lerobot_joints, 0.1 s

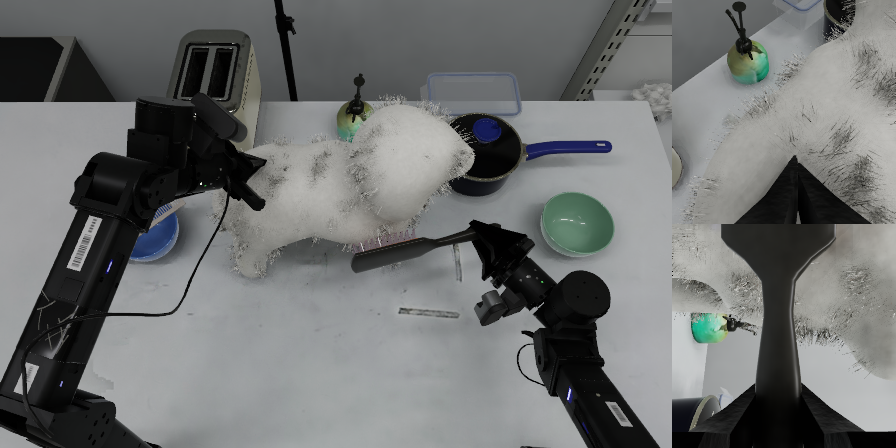R joints -3 68 28 43 -41 -91, 360 -213 189, 78 62 0, 0 -1 100, 23. L joints -14 99 110 -56 21 22, 423 121 282, 52 -52 -67, -72 -70 -1, 0. Camera 19 -19 895, 45 3 -89, 1 -100 -3
{"right_j1.pos": -2.9, "right_j2.pos": 68.1, "right_j3.pos": 27.5, "right_j4.pos": 42.9, "right_j5.pos": -41.3, "right_j6.pos": -91.3, "right_grip.pos": 26, "left_j1.pos": -13.9, "left_j2.pos": 99.2, "left_j3.pos": 109.5, "left_j4.pos": -55.6, "left_j5.pos": 21.4, "left_j6.pos": 21.9, "left_grip.pos": 0}

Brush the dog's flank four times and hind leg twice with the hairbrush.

{"right_j1.pos": 13.1, "right_j2.pos": 61.7, "right_j3.pos": 22.9, "right_j4.pos": 40.6, "right_j5.pos": -16.8, "right_j6.pos": -92.1, "right_grip.pos": 0, "left_j1.pos": -14.2, "left_j2.pos": 99.5, "left_j3.pos": 108.7, "left_j4.pos": -57.3, "left_j5.pos": 20.3, "left_j6.pos": 21.9, "left_grip.pos": 0}
